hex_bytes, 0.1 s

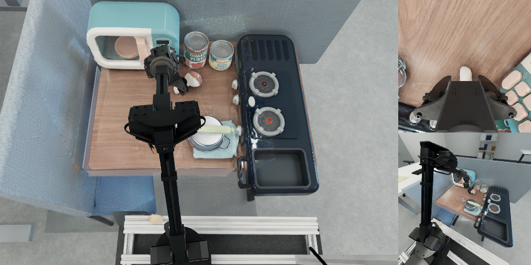R -14 697 429, 22 97 12, -53 1 85, 45. Camera 732, 5 92 38, 100 -5 0

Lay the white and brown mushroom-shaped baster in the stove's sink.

8027FE8288008008001AE
